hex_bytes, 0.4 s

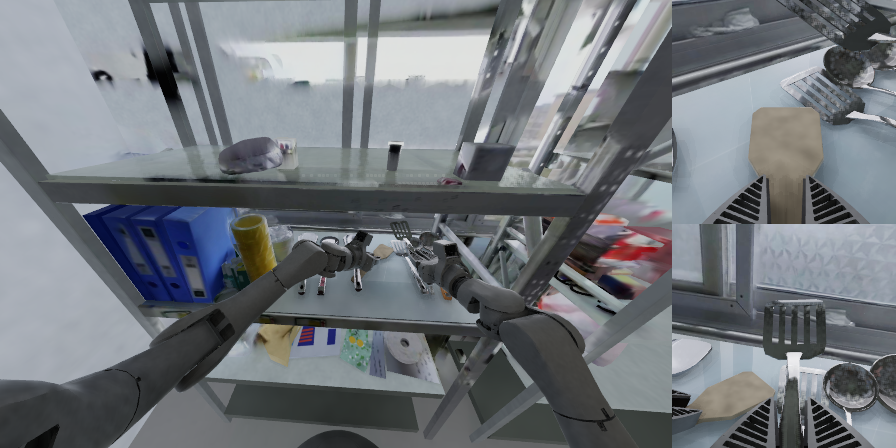R 293 437 547, -8 33 94, 99 -10 12, 20. L 168 514 612, 55 53 65, 76 1 -65, 23. Base. Camera 541, 0 50 87, 100 -1 0

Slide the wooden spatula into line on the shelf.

800800800800800800FFF849769872A248046C6FFF800800800
